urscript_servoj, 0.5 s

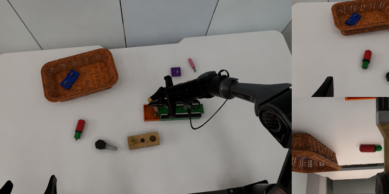R joints 14 123 -63 84 45 49, 346 -29 133, 6 79 -61, -99 10 3, 14. L joints -8 1 -23 0 60 -2, 124 307 279, 85 -5 -52, -3 -100 4, 100. Camera 76 34 846, 38 -6 -92, -14 -99 0
servoj([0.2521, 2.1538, -1.1070, 1.4625, 0.7788, 0.8562]) # right
rq_move(220) # right
servoj([-0.1384, 0.0257, -0.3940, -0.0021, 1.0406, -0.0290]) # left
rq_move(0) # left

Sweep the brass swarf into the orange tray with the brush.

servoj([0.2438, 2.1176, -1.1093, 1.4390, 0.7849, 0.8788]) # right
rq_move(255) # right
